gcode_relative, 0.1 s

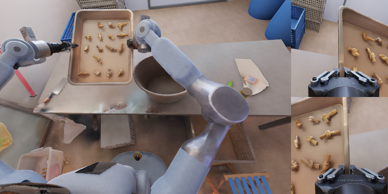R 732 -44 884, 58 44 -69, 14 -89 -44, 12. L 734 294 924, 78 -19 -60, -2 -96 28, 11. Camera 155 -218 1380, 44 13 -89, 5 -99 -12

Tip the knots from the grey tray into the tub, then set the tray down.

T1 G91 G1 X1.1 Y-2.9 Z1.7 A0.4 B-0.4 C0.0 S0.0
T2 G91 G1 X1.4 Y-2.5 Z2.4 A0.2 B-0.2 C0.2 S0.0
